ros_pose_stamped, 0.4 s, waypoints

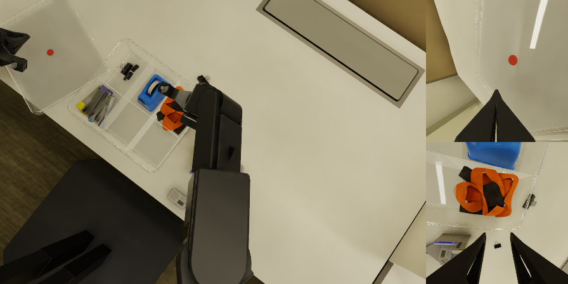R 551 -108 85, 8 11 -99, 98 17 10, 42. L 431 412 53, 70 1 -71, -71 0 -70, 0. Camera 432 -232 832, 10 7 -99, 60 -80 0
right_pose: {position: {x: 0.5508, y: -0.1081, z: 0.0850}, orientation: {x: -0.640, y: -0.765, z: -0.070, w: 0.006}}
right_gripper: {position: 0.0422}
left_pose: {position: {x: 0.4309, y: 0.4116, z: 0.0528}, orientation: {x: -0.653, y: 0.655, z: -0.266, w: 0.271}}
left_gripper: {position: 0.0000}

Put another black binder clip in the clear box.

right_pose: {position: {x: 0.5681, y: -0.1990, z: 0.0818}, orientation: {x: -0.561, y: -0.826, z: -0.051, w: -0.023}}
right_gripper: {position: 0.0503}
left_pose: {position: {x: 0.4309, y: 0.4114, z: 0.0527}, orientation: {x: -0.654, y: 0.654, z: -0.267, w: 0.270}}
